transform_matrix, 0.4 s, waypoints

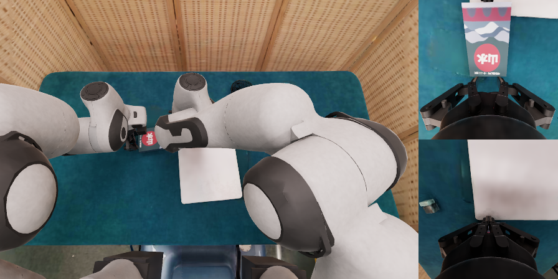R 509 97 36, -3 20 -98, -99 -15 0, 1. L 476 269 36, -1 -2 -100, -98 -18 1, 47. Camera 159 -22 860, 37 1 -93, 4 -100 0
right matrix: 0.148 -0.988 -0.035 0.509 -0.969 -0.152 0.196 0.097 -0.199 0.005 -0.980 0.036; gripper: 0.001
left matrix: 0.181 -0.984 -0.008 0.476 -0.983 -0.181 -0.017 0.269 0.015 0.011 -1.000 0.036; gripper: 0.047

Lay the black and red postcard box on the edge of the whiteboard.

right matrix: -0.010 -1.000 -0.006 0.443 -0.971 0.009 0.239 0.078 -0.239 0.008 -0.971 0.055; gripper: 0.000
left matrix: -0.010 -1.000 -0.002 0.445 -1.000 0.010 -0.015 0.210 0.015 0.001 -1.000 0.045
